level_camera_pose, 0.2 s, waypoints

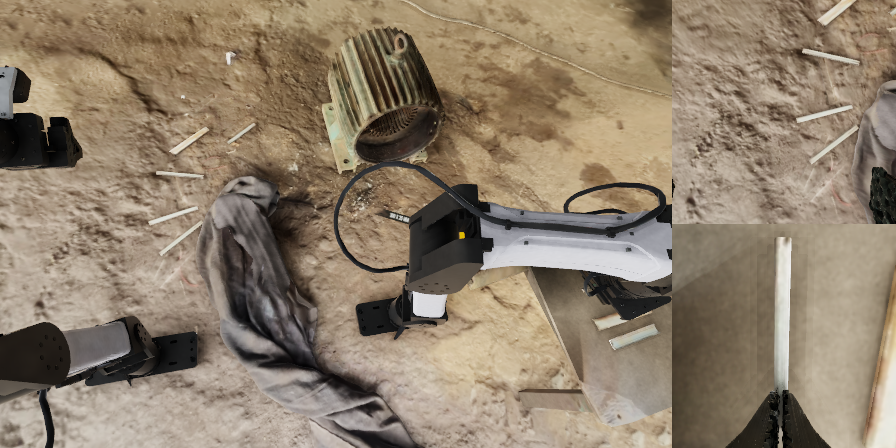R 488 515 155, 39 90 18, 42 0 -91, 5. L -391 458 310, -9 89 45, 99 1 17, 94. Camera 778, 9 90 42, 100 -10 0
R622629289539590518542500409005 L402615328491589545599501517094

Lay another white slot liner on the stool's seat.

R625628285543589513533498406000 L402614328
